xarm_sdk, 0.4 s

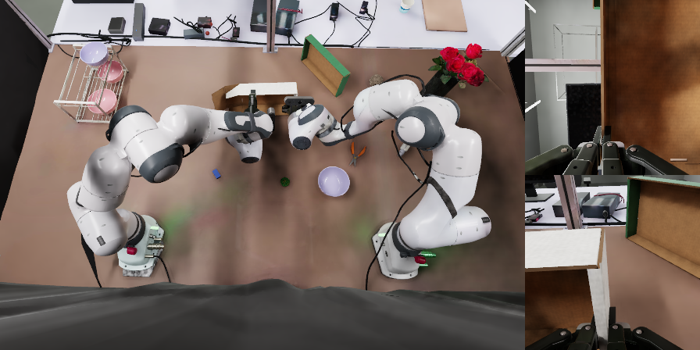R 616 -112 64, 86 1 -51, 1 -100 0, 10. L 601 79 149, 98 2 -17, -17 -1 -98, 4. Camera -147 4 1219, 32 2 -95, 3 -100 -1
right.set_servo_cartesian([615.9, -112.0, 64.5, -179.7, -59.2, 0.5])
right.set_gripper_position(94)
left.set_servo_cartesian([601.4, 79.5, 149.4, -100.0, -0.3, -89.1])
left.set_gripper_position(39)

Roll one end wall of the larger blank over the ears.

right.set_servo_cartesian([614.4, -112.4, 57.1, -186.7, -60.4, 6.7])
right.set_gripper_position(2)
left.set_servo_cartesian([588.8, 89.8, 156.2, -100.1, -0.3, -88.9])
left.set_gripper_position(329)
